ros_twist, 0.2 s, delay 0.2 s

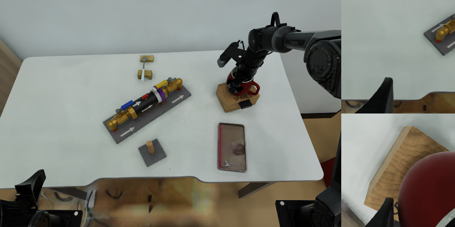R 453 -242 113, 13 1 -99, 74 -66 9, 100. L 82 306 339, 76 2 -65, 1 -100 -2, 100. Camera -10 0 728, 48 2 -87, -3 -100 -3

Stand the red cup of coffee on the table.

right_twist: {linear: {x: 0.000, y: 0.000, z: 0.000}, angular: {x: -0.01, y: 0.01, z: 0.03}}
right_gripper: {position: 0.060}
left_twist: {linear: {x: 0.000, y: 0.000, z: 0.000}, angular: {x: 0.00, y: 0.00, z: 0.00}}
left_gripper: {position: 0.100}
